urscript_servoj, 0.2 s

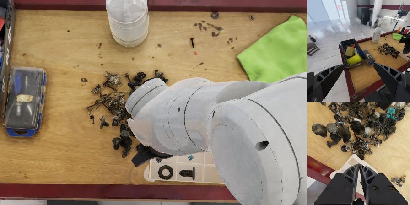R joints 38 -101 -66 -109 165 29 -6, 290 -51 30, -9 -6 -99, 62 -79 -1, 1. L joints 130 -62 -167 -128 -15 49 -82, 259 414 233, 75 -30 -59, -39 -92 -2, 90. Camera 162 -24 918, 26 0 -96, 2 -100 0
servoj([0.6716, -1.7644, -1.1602, -1.8995, 2.8880, 0.5019, -0.1096]) # right
rq_move(251) # right
servoj([2.2689, -1.0886, -2.9180, -2.2427, -0.2681, 0.8536, -1.4394]) # left
rq_move(0) # left

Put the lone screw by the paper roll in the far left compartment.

servoj([0.6228, -1.7152, -1.1308, -1.8898, 2.8732, 0.5046, -0.1836]) # right
rq_move(212) # right
